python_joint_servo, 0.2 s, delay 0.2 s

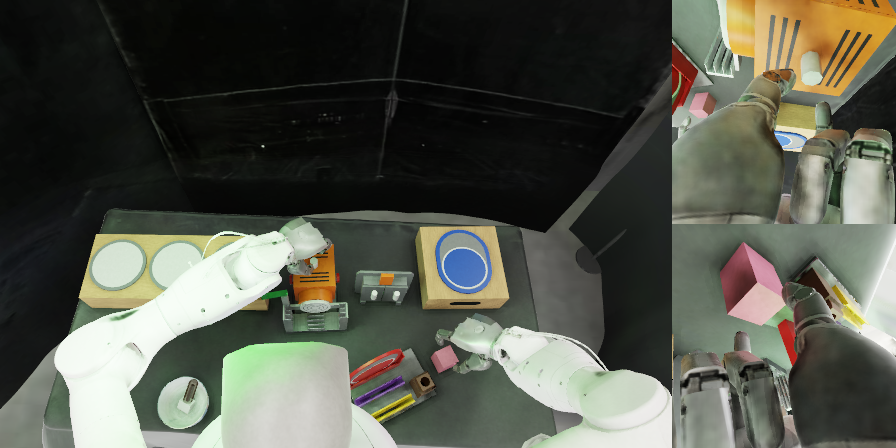R joints 137 -57 -98 100 -92 -33 21, 331 -331 75, -8 16 -98, -89 -46 0, 53, tips -54 -64 200, -51 -128 200, -26 -78 97, -6 -80 91, 13 -87 80. L joints 70 -32 18 90 -123 30 -6, 513 2 188, 15 -8 -99, 86 -47 17, 34, tips -47 75 196, -46 117 196, -25 78 97, -4 81 92, 15 85 82. Camera 48 -43 1220, 48 0 -88, 4 -100 2
right.servo_j([2.385, -1.001, -1.714, 1.738, -1.598, -0.578, 0.361])
right.gripper.move(0.053)
right.move_thumb(-0.054, -0.064, 0.200)
right.move_index(-0.051, -0.128, 0.200)
right.move_middle(-0.026, -0.078, 0.097)
right.move_ring(-0.006, -0.080, 0.091)
right.move_little(0.013, -0.087, 0.080)
left.servo_j([1.223, -0.557, 0.307, 1.578, -2.139, 0.520, -0.105])
left.gripper.move(0.034)
left.move_thumb(-0.047, 0.075, 0.196)
left.move_index(-0.046, 0.117, 0.196)
left.move_middle(-0.025, 0.078, 0.097)
left.move_ring(-0.004, 0.081, 0.092)
left.move_little(0.015, 0.085, 0.082)

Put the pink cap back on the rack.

right.servo_j([2.298, -1.000, -1.664, 1.711, -1.602, -0.590, 0.326])
right.gripper.move(0.063)
right.move_thumb(-0.055, -0.060, 0.201)
right.move_index(-0.053, -0.132, 0.201)
left.gripper.move(0.036)
